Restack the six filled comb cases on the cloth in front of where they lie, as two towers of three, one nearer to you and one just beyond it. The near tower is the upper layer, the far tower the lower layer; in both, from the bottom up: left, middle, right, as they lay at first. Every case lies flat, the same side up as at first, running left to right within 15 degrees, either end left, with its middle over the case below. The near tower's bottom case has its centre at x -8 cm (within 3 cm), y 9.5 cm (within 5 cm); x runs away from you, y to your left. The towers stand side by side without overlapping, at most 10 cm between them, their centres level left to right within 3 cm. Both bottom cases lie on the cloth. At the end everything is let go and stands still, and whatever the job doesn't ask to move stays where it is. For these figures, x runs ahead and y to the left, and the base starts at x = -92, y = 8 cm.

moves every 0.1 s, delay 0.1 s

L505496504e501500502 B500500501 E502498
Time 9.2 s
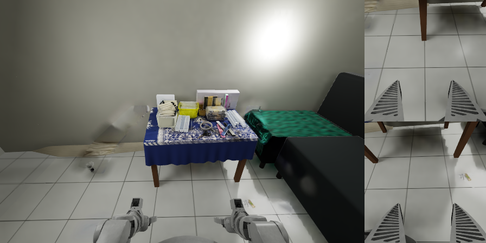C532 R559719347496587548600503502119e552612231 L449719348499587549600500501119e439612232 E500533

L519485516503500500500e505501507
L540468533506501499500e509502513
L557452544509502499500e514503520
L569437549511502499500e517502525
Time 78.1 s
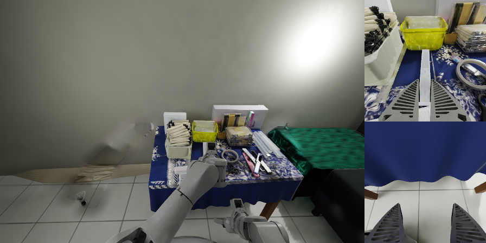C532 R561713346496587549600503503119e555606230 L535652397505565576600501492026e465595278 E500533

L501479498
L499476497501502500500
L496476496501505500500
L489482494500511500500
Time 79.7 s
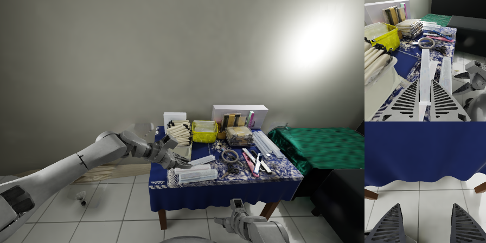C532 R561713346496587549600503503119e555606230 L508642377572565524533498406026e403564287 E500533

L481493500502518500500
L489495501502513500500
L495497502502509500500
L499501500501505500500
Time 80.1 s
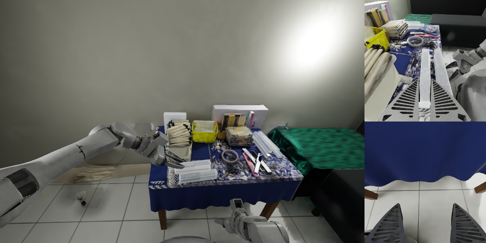C532 R561713346496587549600503503119e555606230 L502642376576564511515499401026e405559292 E500533

L501503501
L502505500
L502505500
L502505499
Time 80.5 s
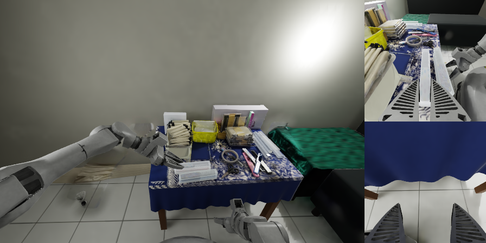C532 R561713346496587549600503503119e555606230 L502643377576564510514499401026e406559294 E500533

L502505498
L502505498
L502504499e501496503
L502503499e500496503
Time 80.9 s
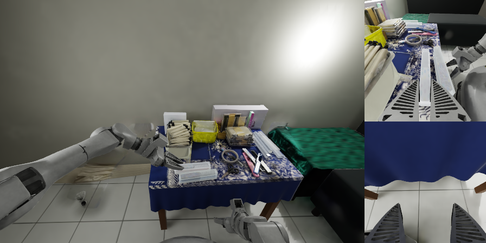C532 R561713346496587549600503503119e555606230 L503645376576564509513499401026e406560294 E500533

hold
hold
hold
L499500501501500500514
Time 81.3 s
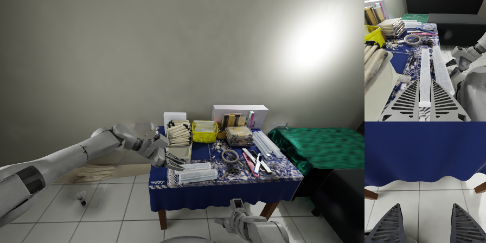C532 R561713346496587549600503503119e555606230 L503645376576564509513499401026e407559294 E500533

L499500501501500500514
L500500500500500500510
hold
hold
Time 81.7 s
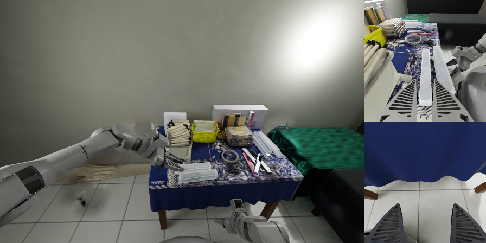C532 R561713346496587549600503503119e555606230 L502645376576564510513500401038e406559294 E500533

hold
L500495499
L499491499
L496484500
L494479501
L488476500
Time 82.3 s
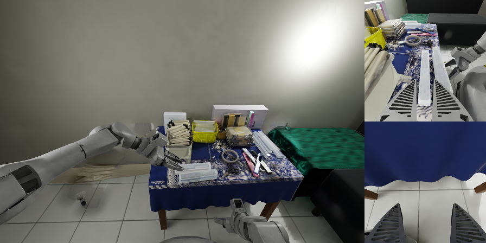C532 R561713346496587549600503503119e555606230 L501641376576565510513500401038e404557293 E500533

L484476499
L481477499
L480477499
L484481500
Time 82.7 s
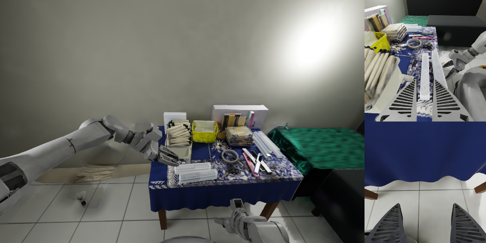C532 R561713346496587549600503503119e555606230 L494633375576565510513500401038e400553291 E500533

L488485500e492486498
L495491499e495489500
L497493503
L501495502
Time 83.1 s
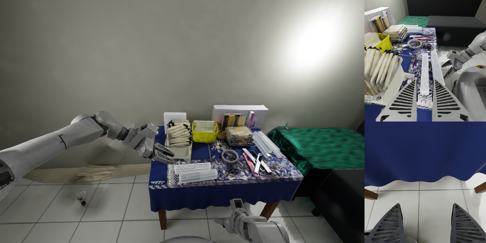C532 R561713346496587549600503503119e555606230 L491630375576565510513500401038e398549290 E500533

L502497501
L501497500
L501497500
L501498500
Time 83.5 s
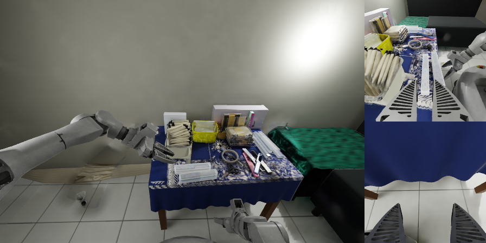C532 R561713346496587549600503503119e555606230 L491629375576565510513500401038e398549290 E500533

hold
hold
hold
hold
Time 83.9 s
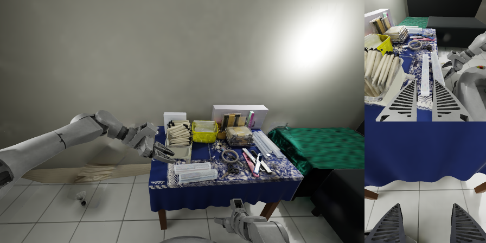C532 R561713346496587549600503503119e555606230 L491629375576564510513500401038e398549290 E500533

hold
hold
hold
hold
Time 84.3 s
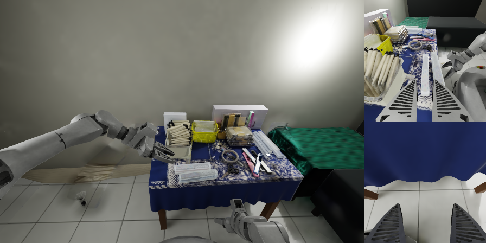C532 R561713346496587549600503503119e555606230 L491629375576564510513500401038e398549290 E500533

hold
hold
hold
hold
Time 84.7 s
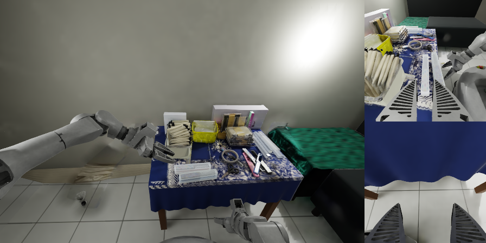C532 R561713346496587549600503503119e555606230 L491629375576564510513500401038e398549290 E500533

done
